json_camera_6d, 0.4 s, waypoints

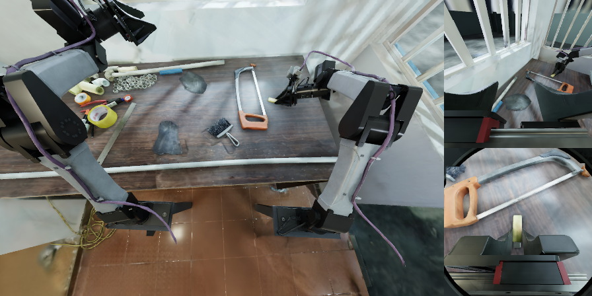R 273 -236 669, -83 -10 55, 33 -88 34, 22. L -245 -410 431, 80 -60 9, 59 75 -31, 87. Camera 571, -1 -34 -94
{"right": {"position": [0.273, -0.236, 0.669], "rotation": [-0.450, -0.460, -0.765, 0.332, -0.882, 0.335], "gripper": 0.022}, "left": {"position": [-0.245, -0.410, 0.431], "rotation": [-0.117, -0.297, -0.948, 0.591, 0.746, -0.307], "gripper": 0.087}}

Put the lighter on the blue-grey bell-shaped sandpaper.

{"right": {"position": [0.267, -0.247, 0.635], "rotation": [-0.452, -0.460, -0.764, 0.333, -0.882, 0.334], "gripper": 0.000}, "left": {"position": [-0.245, -0.409, 0.431], "rotation": [-0.117, -0.299, -0.947, 0.591, 0.745, -0.309], "gripper": 0.087}}
